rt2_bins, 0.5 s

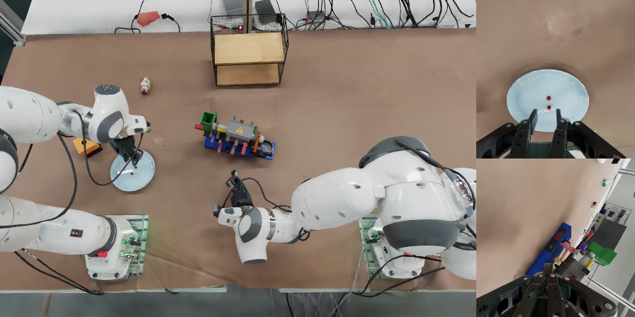R 222 64 85, 90 20 -40, 25 51 82, 0. L 283 481 72, -33 15 -93, -41 -91 0, 32. Camera -57 34 1055, 33 2 -94, -1 -100 -2

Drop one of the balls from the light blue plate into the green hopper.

0 128 128 128 128 128 128 255 127 128 127 128 128 128 155
